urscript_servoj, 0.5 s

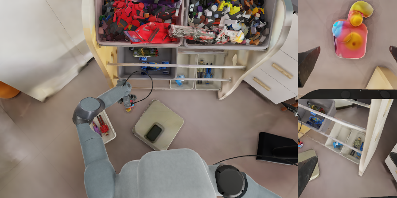R joints -152 34 138 90 54 -31 -78, 295 -578 689, 72 37 -59, 47 -88 1, 101. L joints -7 -71 94 -52 27 -30 36, 512 173 72, 0 0 -100, -15 99 0, 97. Camera 102 48 1452, 29 -3 -96, -9 -100 0
servoj([-2.6496, 0.6002, 2.4092, 1.5707, 0.9369, -0.5355, -1.3683]) # right
rq_move(0) # right
servoj([-0.1147, -1.2331, 1.6403, -0.9158, 0.4695, -0.5219, 0.6356]) # left
rq_move(12) # left

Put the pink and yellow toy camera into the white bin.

servoj([-0.0123, -1.3293, 1.6501, -0.7209, 0.4927, -0.5402, 0.5622]) # left
rq_move(10) # left
